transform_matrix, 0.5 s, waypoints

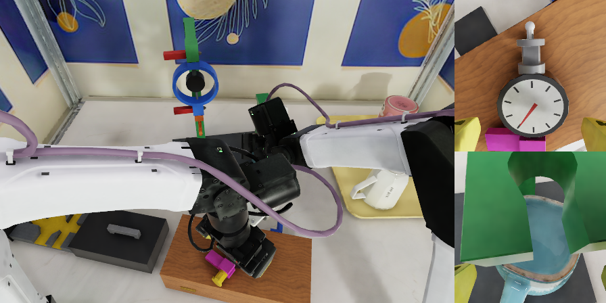R 446 -85 93, 75 2 -66, 3 -100 1, 92. L 159 -8 106, 12 -9 -99, -61 -79 0, 76. Camera -81 -9 606, 70 4 -71, 5 -100 -1
right matrix: 0.656 0.032 0.754 0.446 0.029 -0.999 0.017 -0.085 0.754 0.011 -0.656 0.093; gripper: 0.092
left matrix: 0.783 -0.610 0.122 0.159 -0.602 -0.793 -0.094 -0.008 0.154 0.000 -0.988 0.106; gripper: 0.076

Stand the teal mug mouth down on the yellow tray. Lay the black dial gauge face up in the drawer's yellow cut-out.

right matrix: 0.641 0.032 0.767 0.469 0.016 -0.999 0.028 -0.082 0.767 -0.006 -0.641 0.083; gripper: 0.093
left matrix: 0.800 -0.585 0.136 0.166 -0.575 -0.811 -0.106 -0.014 0.173 0.007 -0.985 0.083
